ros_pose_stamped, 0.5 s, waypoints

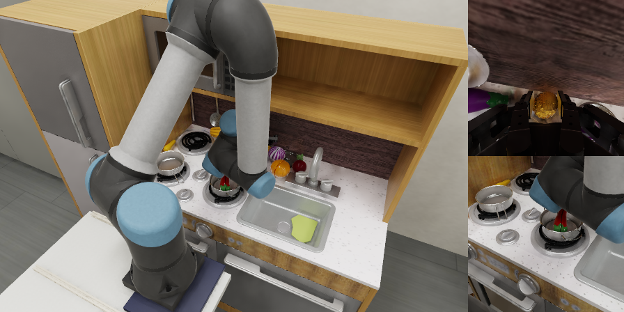R 564 -37 30, 70 -12 -70, 8 -97 25, 32. Camera -283 -314 715, 69 33 -64, 43 -90 0
pose: {position: {x: 0.5644, y: -0.0367, z: 0.0295}, orientation: {x: 0.919, y: 0.085, z: 0.372, w: 0.100}}
gripper: {position: 0.0315}

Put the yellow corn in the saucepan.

pose: {position: {x: 0.5038, y: 0.0108, z: 0.0793}, orientation: {x: 0.913, y: 0.072, z: 0.393, w: 0.086}}
gripper: {position: 0.0000}
